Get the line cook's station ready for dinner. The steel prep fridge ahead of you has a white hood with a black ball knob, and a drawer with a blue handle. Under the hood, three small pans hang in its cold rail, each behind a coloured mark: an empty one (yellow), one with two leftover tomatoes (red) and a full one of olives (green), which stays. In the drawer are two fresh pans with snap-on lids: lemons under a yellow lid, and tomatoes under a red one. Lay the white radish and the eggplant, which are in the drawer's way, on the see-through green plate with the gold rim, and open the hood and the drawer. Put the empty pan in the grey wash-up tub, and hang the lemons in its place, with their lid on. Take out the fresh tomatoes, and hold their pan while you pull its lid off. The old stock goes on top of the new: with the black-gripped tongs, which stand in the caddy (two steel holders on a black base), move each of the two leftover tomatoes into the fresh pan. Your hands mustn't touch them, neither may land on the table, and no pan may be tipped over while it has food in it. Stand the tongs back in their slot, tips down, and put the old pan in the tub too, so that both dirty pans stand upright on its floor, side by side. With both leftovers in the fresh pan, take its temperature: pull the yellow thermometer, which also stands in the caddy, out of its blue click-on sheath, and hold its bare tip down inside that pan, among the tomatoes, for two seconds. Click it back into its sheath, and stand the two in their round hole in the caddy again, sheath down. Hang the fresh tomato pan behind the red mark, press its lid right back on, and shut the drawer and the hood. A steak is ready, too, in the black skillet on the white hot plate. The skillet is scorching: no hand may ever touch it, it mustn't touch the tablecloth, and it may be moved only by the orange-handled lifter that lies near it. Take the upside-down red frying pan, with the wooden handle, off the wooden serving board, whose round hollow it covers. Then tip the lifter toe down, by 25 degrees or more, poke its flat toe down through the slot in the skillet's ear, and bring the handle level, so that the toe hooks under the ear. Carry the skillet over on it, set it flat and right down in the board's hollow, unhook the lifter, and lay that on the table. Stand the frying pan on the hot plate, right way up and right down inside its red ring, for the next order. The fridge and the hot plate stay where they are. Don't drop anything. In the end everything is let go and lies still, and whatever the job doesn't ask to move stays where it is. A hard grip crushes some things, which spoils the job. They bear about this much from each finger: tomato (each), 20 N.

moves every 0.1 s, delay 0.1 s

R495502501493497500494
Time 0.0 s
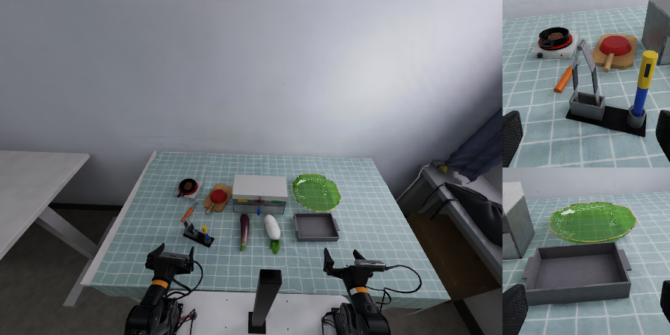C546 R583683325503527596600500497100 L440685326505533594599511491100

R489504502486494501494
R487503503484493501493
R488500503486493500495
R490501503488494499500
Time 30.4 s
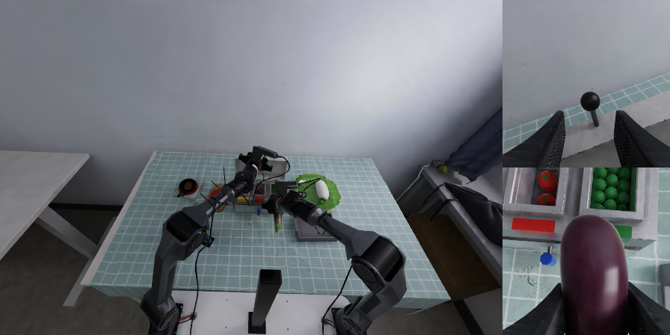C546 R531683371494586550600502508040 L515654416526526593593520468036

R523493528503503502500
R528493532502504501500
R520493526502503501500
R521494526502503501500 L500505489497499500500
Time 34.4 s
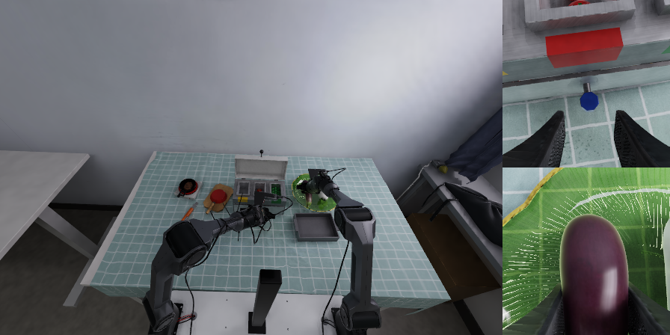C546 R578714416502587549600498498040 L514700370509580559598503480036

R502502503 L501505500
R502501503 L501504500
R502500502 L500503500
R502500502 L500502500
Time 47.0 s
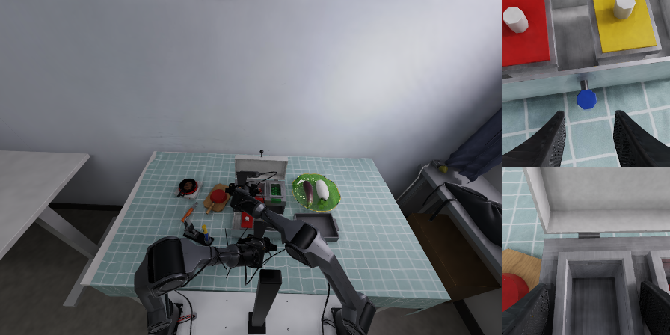C546 R494688401504564577600497497065 L514702339509581558598504480036

R502501499499501500487
R501501499499501500487
R501501499500500500494
R501501499500500500494
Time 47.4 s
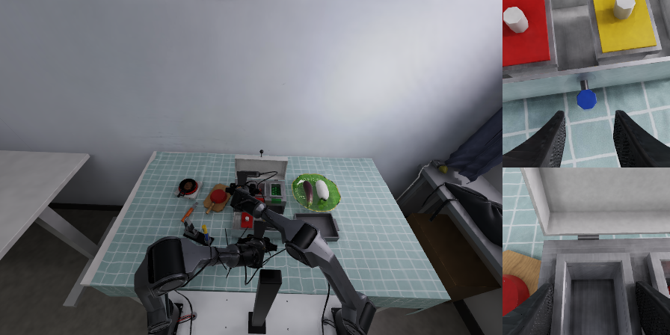C546 R494688401504564577600497497060 L514702339509581558598504480036

R500501499499501500494
R501501499499500500504
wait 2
R503488498500502501500
R505475496
R504468496
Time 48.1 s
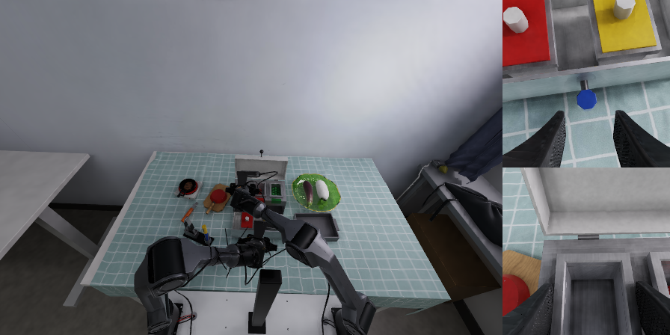C546 R494688401504565576600497496060 L514702339509581558598504480036

R503462497
R503458496501502501500
R503458496
R512450491502500500500 L504490506501498499540
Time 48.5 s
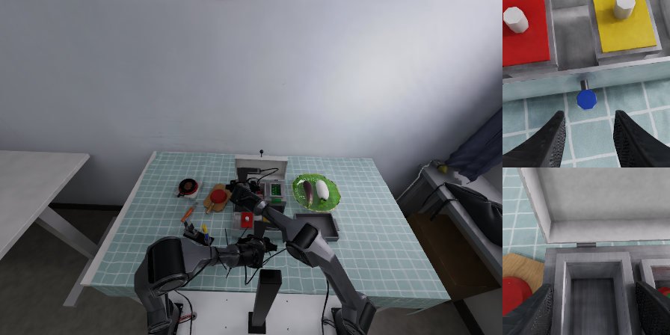C546 R495682401505566575600498496060 L514702339509581558598504480036

R520442486502498499500 L508480513502496499540
R525440484502498499500 L510479517502495500527
R525444486503498499500 L510484518501495501508
R523450488503498500500 L509492517500496502500
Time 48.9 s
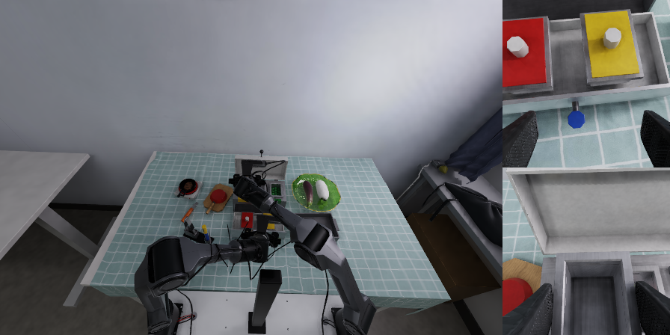C546 R501666396504566575600497497060 L518694344508579561599502485078

R517466492 L505500510499497502500
R520468492 L506504511500497502500
R524467490 L508506515500497501500
R529463488 L511506518500497501500
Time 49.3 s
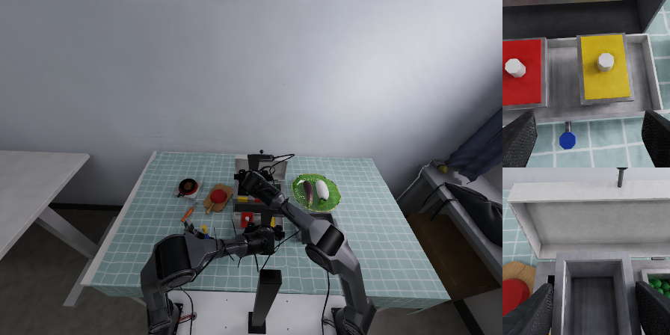C546 R507657392504566575600497497060 L521693348506579562599502488078

R522469492 L508505513
R526474492 L508508513500497502500
R532478491 L508511514500497502500
R538478489502498500500 L510513517500496501500
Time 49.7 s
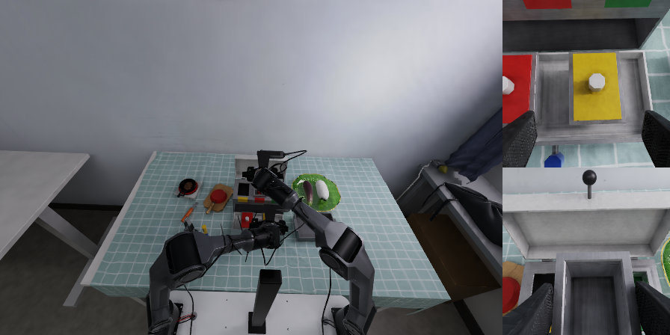C546 R516651388505567574600496496060 L524694353504578562600502491078

R526479494503498500500 L507511512
R526483495504497501500 L503511509
R530488494504497501500 L500513507
R537491493503497501500 L500514508
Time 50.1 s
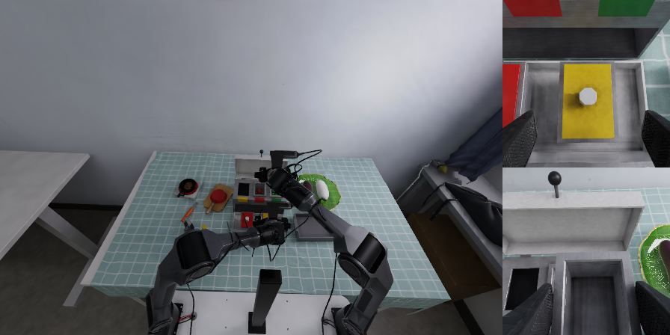C546 R527648384505567574600496497060 L526696357502578562600503494078

R527489496503498501500 L501512506
R527489495504497501500 L502508504
R530490494504497501500 L504505502
R537492493504497501500 L504504502
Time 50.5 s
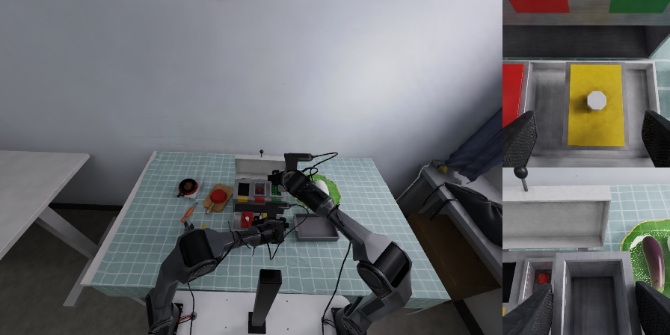C546 R538648381505568573600496497060 L525698358500579562600504495078

R527491496504498501500 L504504502
R527491496504497501500 L504504502
R530492495504497501500 L503503501
R536493493504497500500 L502502501
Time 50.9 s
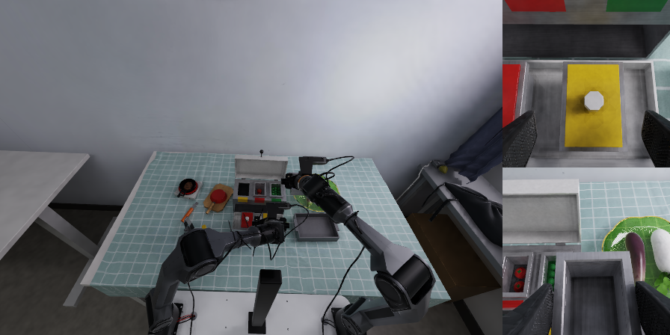C546 R550649378504568573600496498060 L525699358500579562600504494078

R525492496504497500500
R524497496504497500500
R526503496505497501500
R532507494505497501500
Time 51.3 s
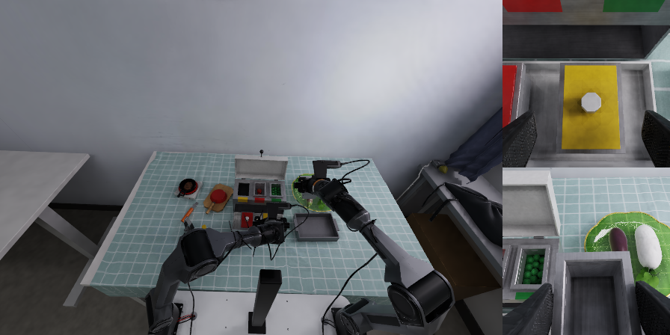C546 R561652375504568573600496498060 L526699358501578562600503494078

R523502497505497501500
R518506498505497500500
R518512499505497500500
R522519498505497500500
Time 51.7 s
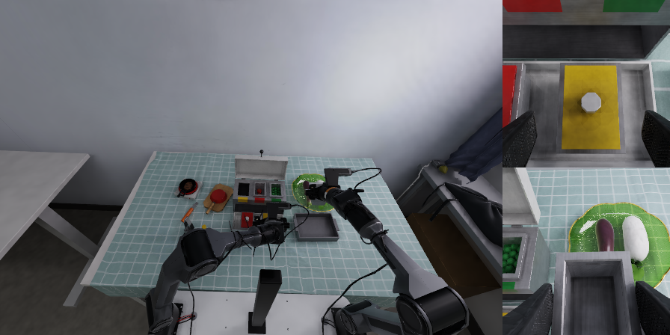C546 R570658372503568573600496499060 L526699358501578562600503494078

R515512500505497500500
R512513500505497500500
R512516501506498500500
R515523500506498500500
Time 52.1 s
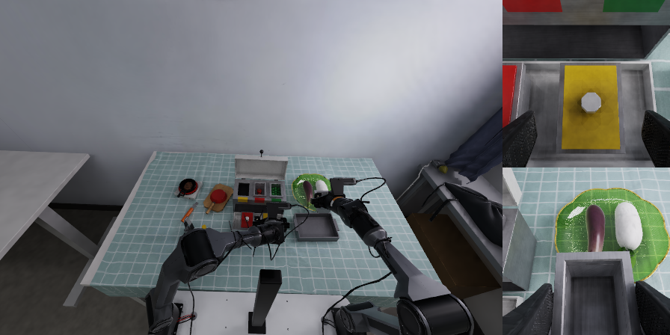C546 R576668369503569572600496500060 L526699358501578562600503494078

R510514502506498500500
R510514502507498498500
R512518502508499497500
R515525502508499496500
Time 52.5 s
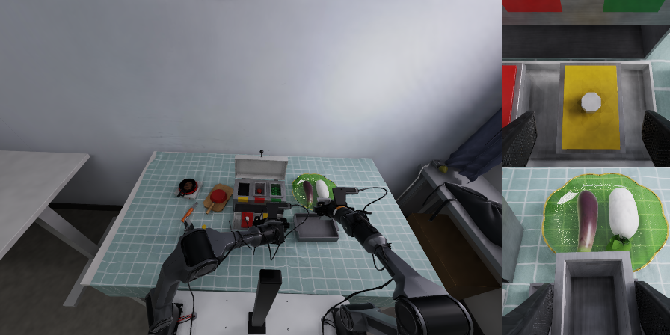C546 R580677367503568574600495500060 L526699358501578562600503494078

R511518503507498497500
R509520503504497500500
R510524502502497502500
R513530501501497504500
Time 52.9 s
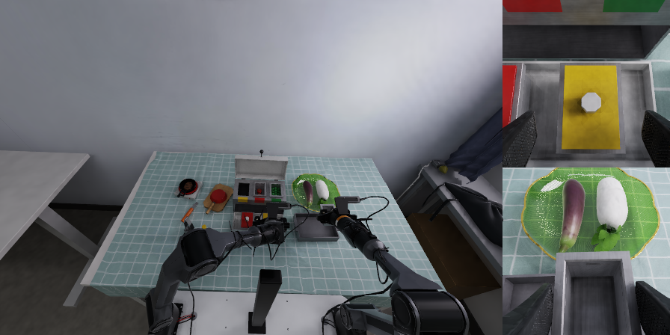C546 R586687366505566575600493500060 L526699358501578562600503494078

R509523501501497504500
R502514503502496504500
R496508505502496502500
R496512506502497502500
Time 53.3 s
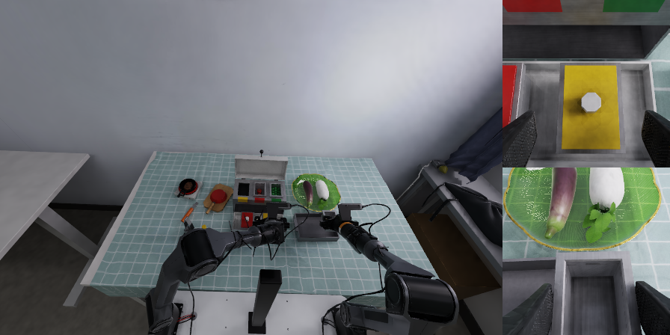C546 R589695365502567574600496501060 L526699358501578562600503494078

R497516505502498501500
R498517505503498501500
R499511506503499500500
R498507506504499500500
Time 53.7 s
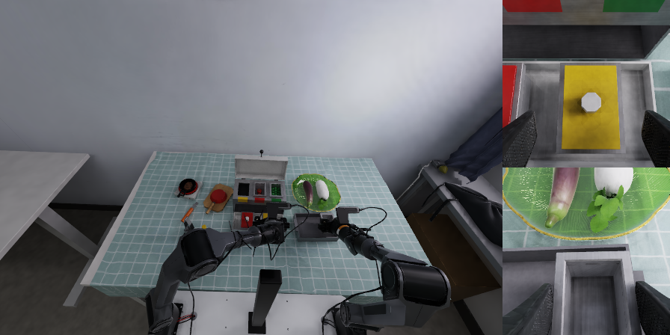C546 R588701364500568573600498502060 L526699358501578562600504494078

R498505506504499500500
R497505506504499500500
R496505506503498500500
R496502506503498500500
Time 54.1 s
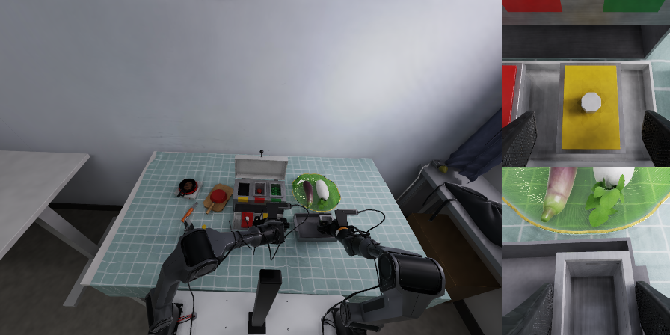C546 R589705364501568574600497501060 L526699358501578562600504494078

R496502505503498500500
R497503505503498500500
R497502505503498500500
R497500505503499500500
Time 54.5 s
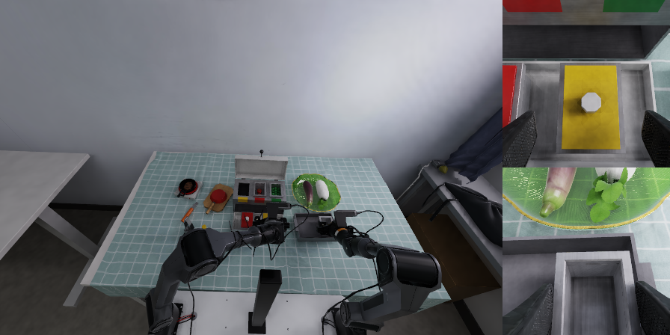C546 R588706365500567574600497502060 L526699358501578562600504494078

R497499504503499500500
R497499504
R497500503
R497500503
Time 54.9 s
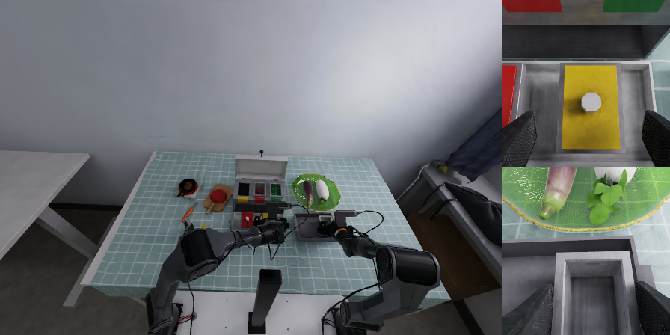C546 R589706365500566575600497502060 L526699358501578562600504494078

R497500503
R498500502
R498500501
hold
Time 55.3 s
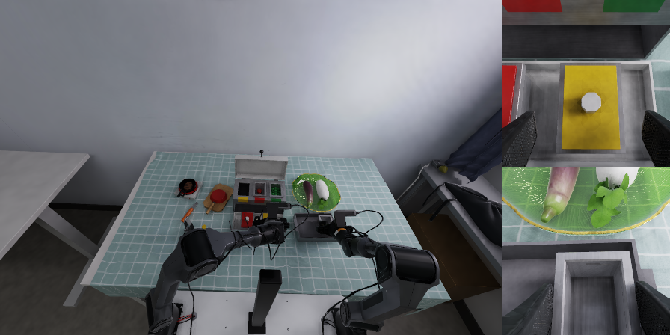C546 R588706366500565576600497503060 L526699358501578562600504494078

hold
hold
hold
R500500500500500500514
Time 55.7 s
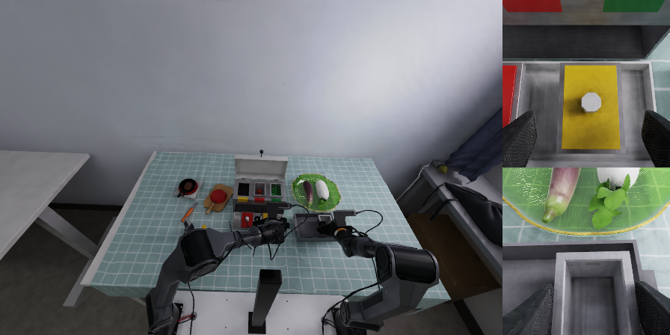C546 R588706366500565576600497503060 L526699358501578562600504494078

R500500500500500500511
R500500500500500500506
hold
hold
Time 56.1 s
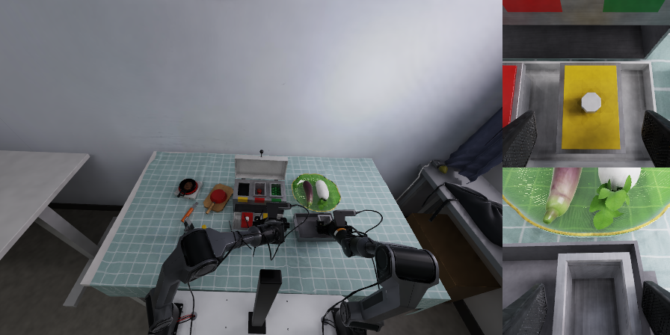C546 R588706366499565576600497503071 L526699358501578562600504494078

hold
R501492499 L501505504
R501485499 L501510507
R501480500 L502512509
R501478502 L502510510
R502479503 L502507509
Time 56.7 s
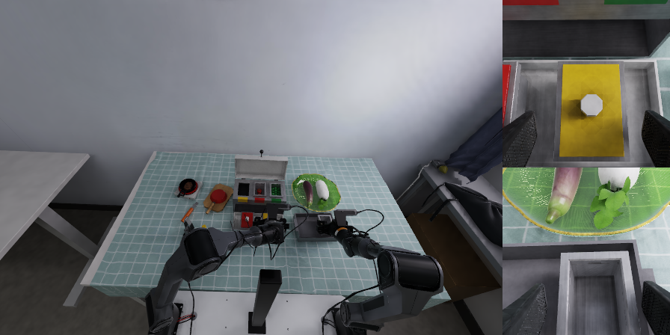C546 R587703365499566575600498503071 L525704360500579562600505494078

R502484503 L503502506
R503489503 L504501506
R503492503 L504502506501501499500
R503492503 L504503507
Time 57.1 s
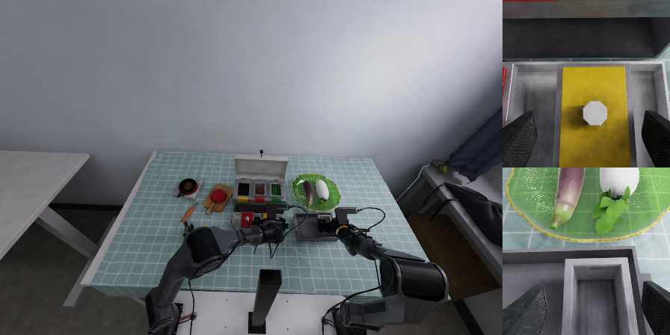C546 R587701365499566575600499503071 L526706361500579562600505494078

R503492503 L504502507
R503492503 L503501507
R503493503 L504501506
R502496502 L504499505
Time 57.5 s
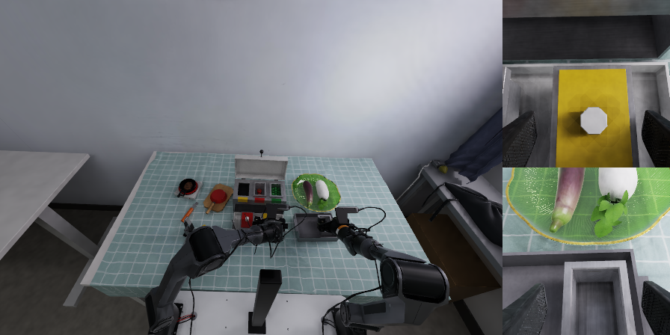C546 R587699366499566576600498503071 L526708363500579562600505493078

R502498501 L504498504
L503497503
L503496503
L503496502501500498494
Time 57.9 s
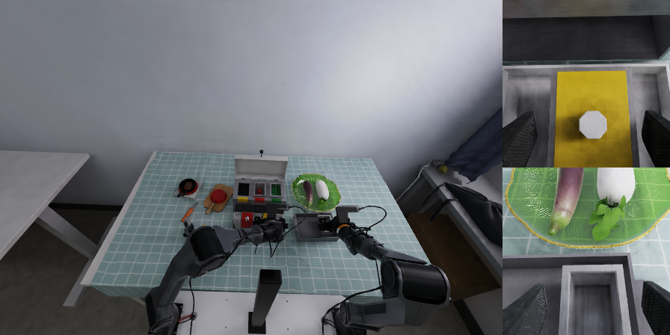C546 R588699366500565576600497503071 L526708363500579562600505493078

L503497502501500498494
L503497502501500498487
L502497502501500499487
L501498501501500500487
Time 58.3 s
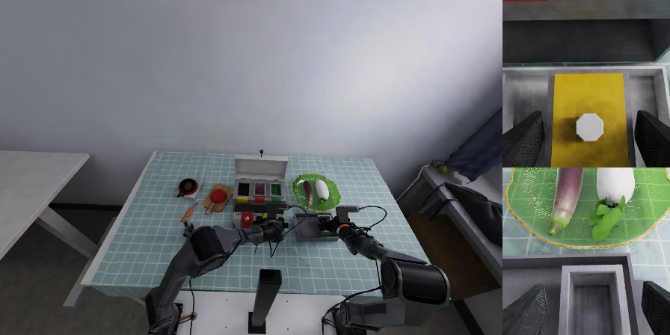C546 R588699366500565576600497503071 L526708363501578562600504493062

L500499500500500500487
L500499500500500500487
L500499500500500500494
L500499500500500500494
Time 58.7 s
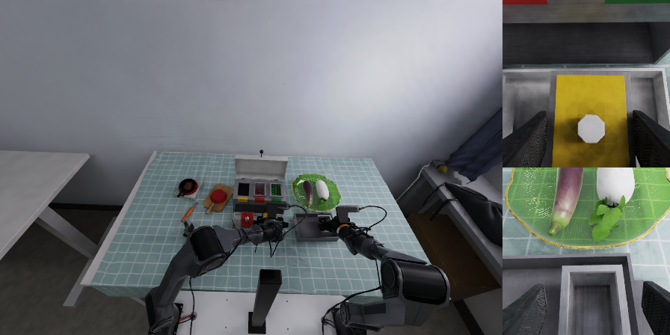C546 R588699366500565576600497503071 L526707364501578562600504493060

L500499500500500500494
L500499500500500500504
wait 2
L498478498
L496457497499498500500
L496443497
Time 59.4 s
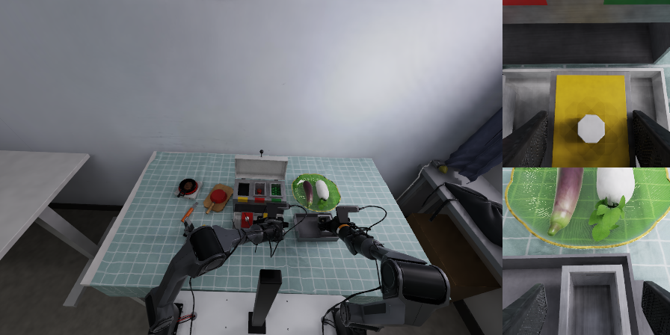C546 R588699366500565576600497503071 L526704363501579562600504493060

L496437497
L488452499500501500500
L480467500500503502500
L472473501499503503500
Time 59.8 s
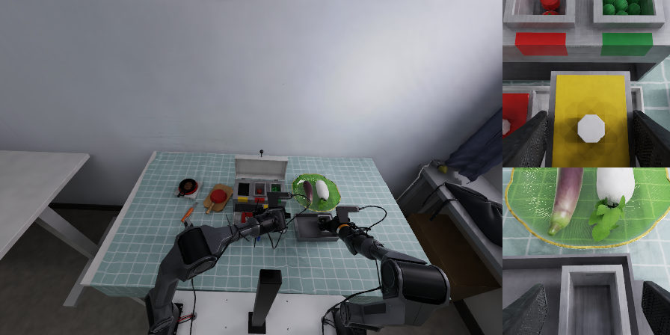C546 R588699366500565576600497503071 L524687364501578562600504493060

L467473501499503503500
L465471502499502502500
L465471503499501502500
L467473509
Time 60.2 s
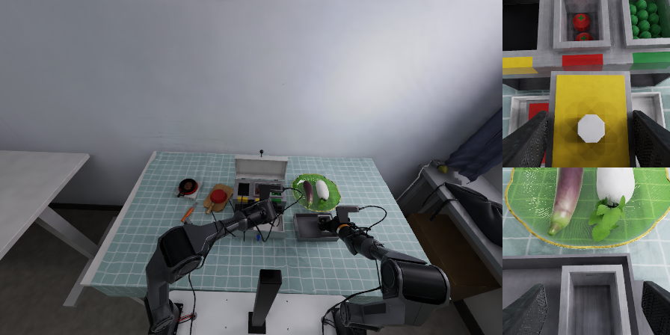C546 R588699366500565576600497503071 L514678366501579561599506491060

L468476514499500502500
L473482523499499502500
L478484530
L484489536499499501500
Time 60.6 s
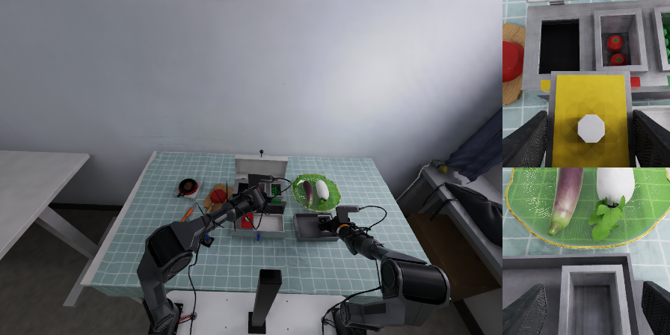C546 R588699366500565576600497503071 L504672373498579561599508493060

L487497538
L489503538498499502500
L490504534
L493502524
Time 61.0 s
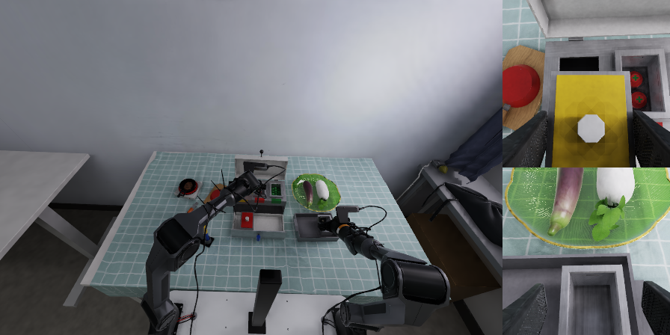C546 R588699366500565576600497503071 L500672387495580559599511494060

L494501520
L495500518500501500500
L497500517
L497500514499501500500
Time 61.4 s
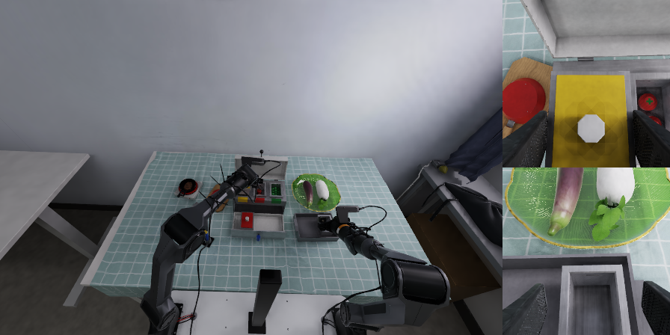C546 R588699366500565576600497503071 L498674394495581559599511494060

L497499511
L499498507
L500501503
L502504501
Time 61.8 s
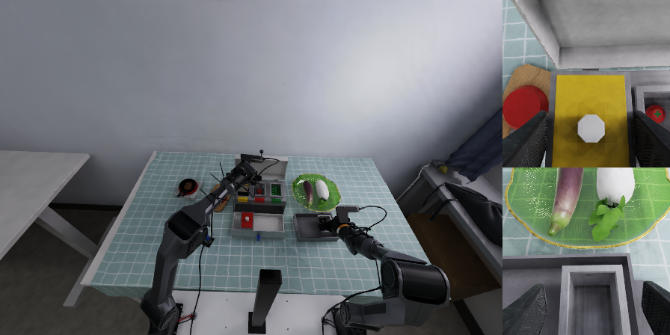C546 R588699366500565576600497503071 L497674397494581558599512493060

L502506500
L502508501
L503506501
L503502502
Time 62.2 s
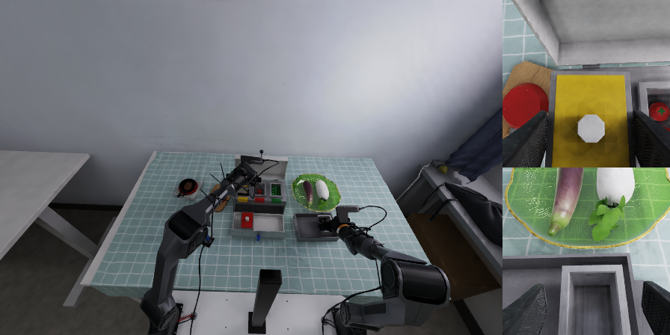C546 R588699366500565576600497503071 L497677396494582557599513493060

L503500502
L503499502
L502499502
L502499502
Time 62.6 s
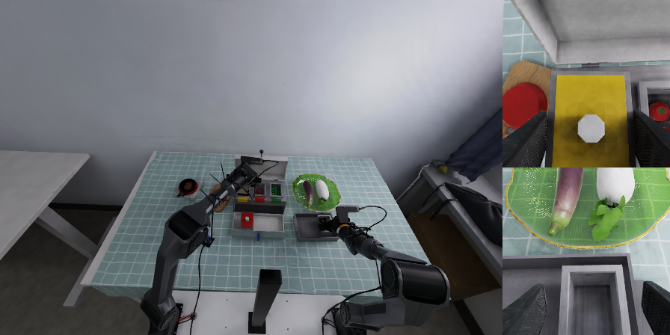C546 R588699366500565576600497503071 L497677396494582557599512493060

L502498502
L501498501
hold
hold
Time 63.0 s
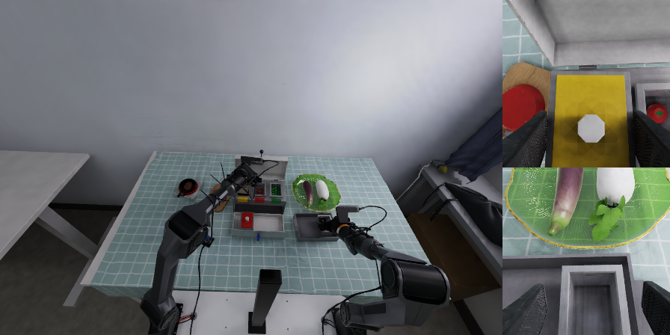C546 R588699366500565576600497503071 L498677397495581558599511493060

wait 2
L501501499
L502504498
L502505498
L501506499
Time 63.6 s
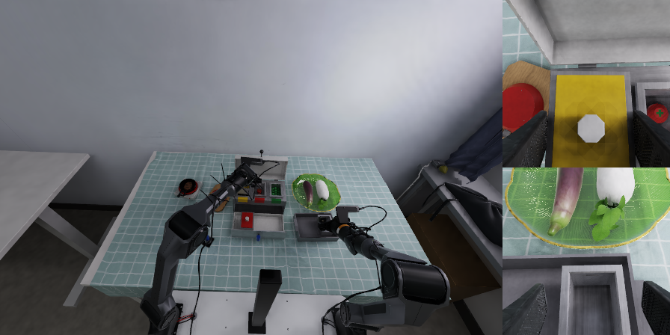C546 R588699366500565576600497503071 L498679396495582557599511494060

L501506500
L501504500
L502503500
L504503500
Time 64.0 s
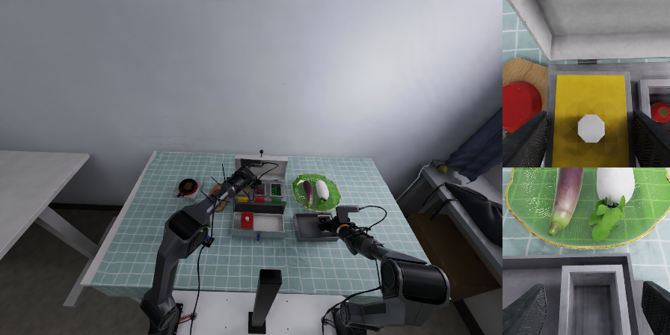C546 R588699366500565576600497503071 L498681396495582558599511494060

L505505501
L506507501
L506508501
L504509500501501500500
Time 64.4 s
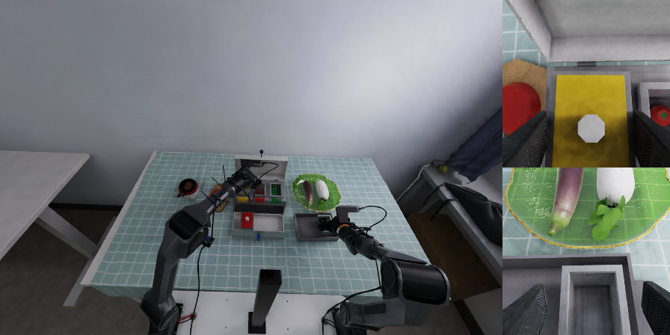C546 R588699366500565576600497503071 L498682397495581558599510495060

L501509499502501500500
L500509499503500499500
L500504499
L500501500504501497500
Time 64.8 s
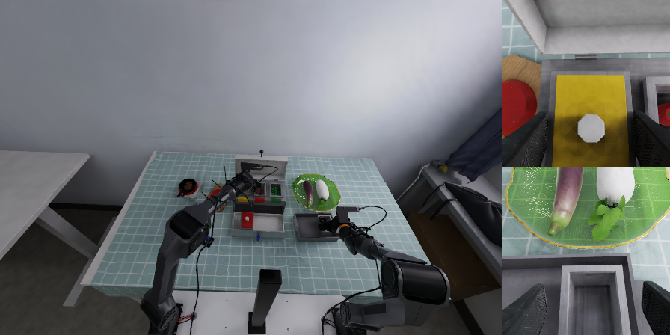C546 R588699366500565576600497503071 L498686397495581559599510495060

L499500500504501496500
L499502500504501495500
L499501500503500496500
L499501500
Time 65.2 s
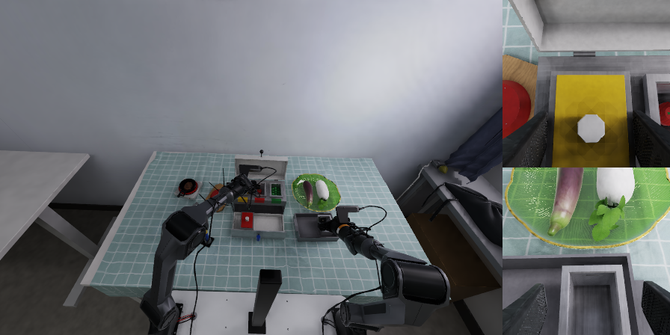C546 R588699366500565576600497503071 L498688396500579561600505494060

L500502500
L500503501
L500504501
L500502501
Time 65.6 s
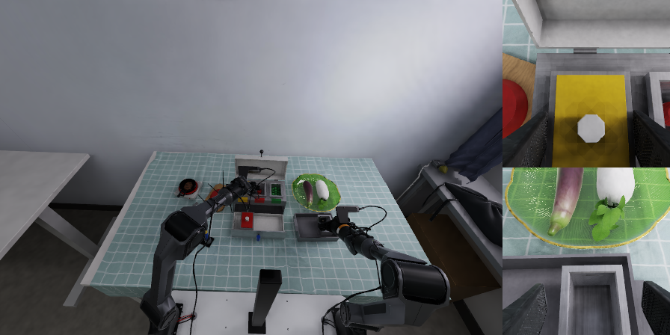C546 R588699366500565576600497503071 L498689396500578562600504495060

hold
hold
hold
L499501500500500501514
